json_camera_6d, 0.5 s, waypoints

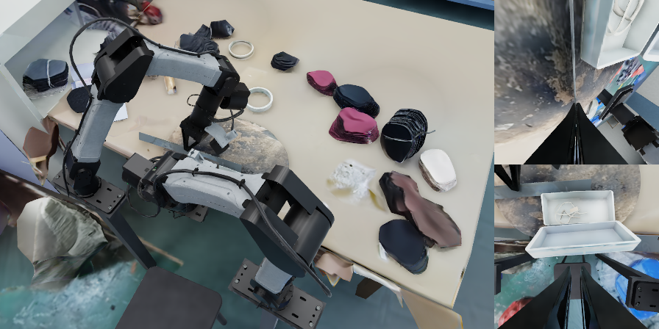R -115 90 847, 15 20 97, 91 35 -21, 16. L -163 -50 1006, -43 71 56, -32 46 -83, 2. Camera 869, -1 -53 -85
{"right": {"position": [-0.115, 0.090, 0.847], "rotation": [0.377, -0.917, 0.130, 0.915, 0.346, -0.208], "gripper": 0.016}, "left": {"position": [-0.163, -0.050, 1.006], "rotation": [0.845, 0.534, -0.032, -0.321, 0.459, -0.828], "gripper": 0.002}}

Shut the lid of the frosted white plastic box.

{"right": {"position": [-0.080, 0.043, 0.879], "rotation": [0.367, -0.919, 0.140, 0.912, 0.327, -0.246], "gripper": 0.016}, "left": {"position": [-0.163, -0.051, 1.007], "rotation": [0.846, 0.533, -0.029, -0.319, 0.461, -0.828], "gripper": 0.000}}
